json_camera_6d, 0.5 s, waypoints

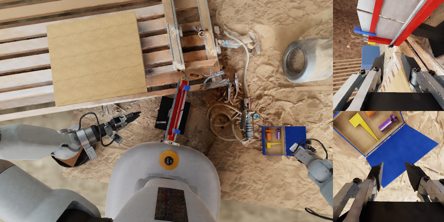R 705 196 1053, 31 -15 94, 53 -79 -30, 41. L -120 15 838, 84 -40 36, -21 38 90, 31. Camera 1233, 0 -8 -100
{"right": {"position": [0.705, 0.196, 1.053], "rotation": [-0.787, -0.593, 0.169, 0.531, -0.792, -0.303], "gripper": 0.041}, "left": {"position": [-0.120, 0.015, 0.838], "rotation": [0.495, 0.834, -0.242, -0.206, 0.383, 0.900], "gripper": 0.031}}

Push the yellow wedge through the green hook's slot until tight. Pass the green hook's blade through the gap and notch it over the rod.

{"right": {"position": [0.698, 0.201, 1.063], "rotation": [-0.907, -0.367, 0.205, 0.306, -0.911, -0.275], "gripper": 0.041}, "left": {"position": [-0.167, 0.032, 0.809], "rotation": [0.636, 0.701, -0.323, -0.178, 0.541, 0.822], "gripper": 0.037}}
